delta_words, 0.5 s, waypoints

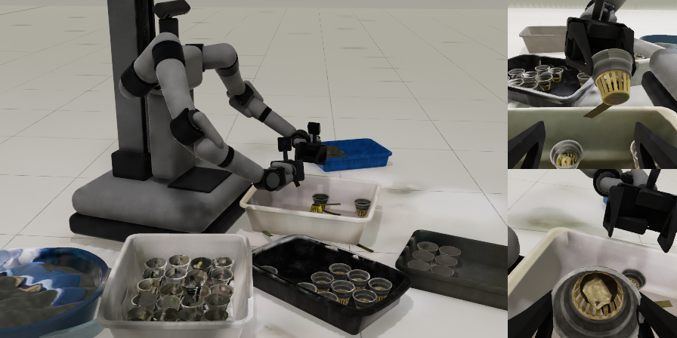R 113 659 1811, 10 22 97, 99 -11 -7, 56. L 179 665 1915, -35 1 -93, -93 -2 35, 67. Camera 893, 0 34 94, 100 0 0

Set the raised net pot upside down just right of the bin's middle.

R right 4 up 16 near 54 tipaway 22 cw 12 tipleft 3 close 41 L left 30 up 5 near 71 tipnear 8 cw 2 tipleft 2 open 1
